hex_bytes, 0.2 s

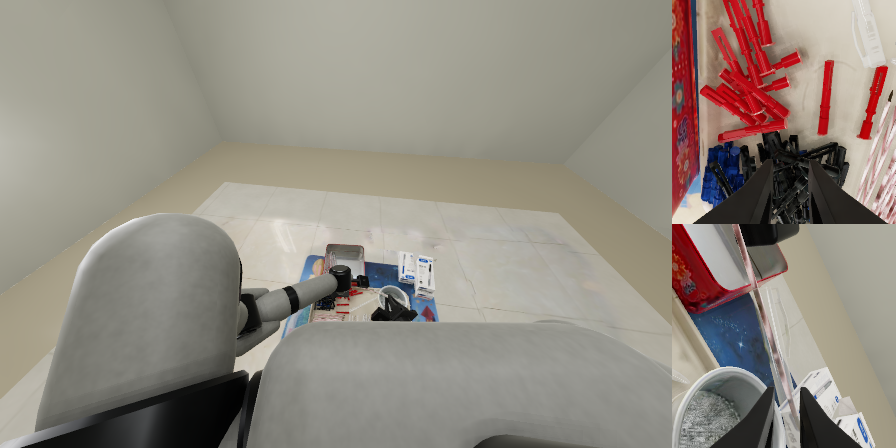R 191 665 281, -17 27 95, 51 -80 32, 12. L 15 736 336, 2 100 3, 4 3 -100, 17. Base. Camera 808, 0 71 70, 100 0 0

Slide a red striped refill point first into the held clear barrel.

80A80D8027F9807803FFF7F87F978E8017F8806CD1800800800
